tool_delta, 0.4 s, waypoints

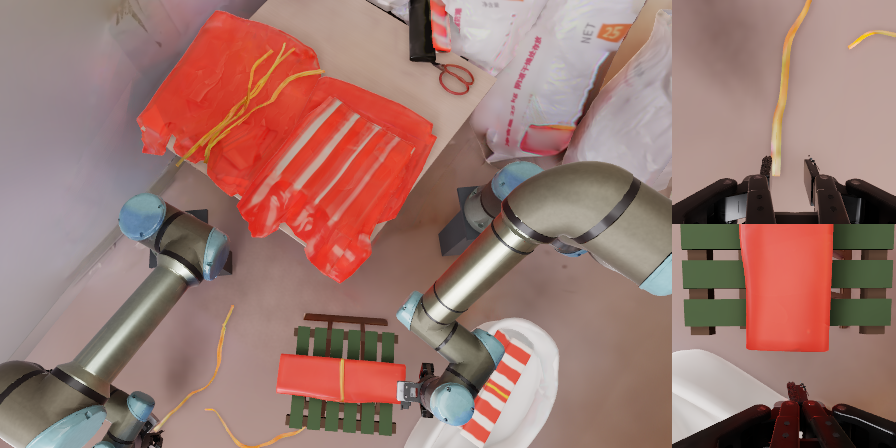R 219 1122 -120, 0 100 0, 7 0 100, 1. L -608 1441 -290, 0 100 0, 78 0 -63, 31. Camera 1514, -1 96 28, 100 1 0

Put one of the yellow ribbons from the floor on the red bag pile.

R500500500500500500501 L505489562500500500501
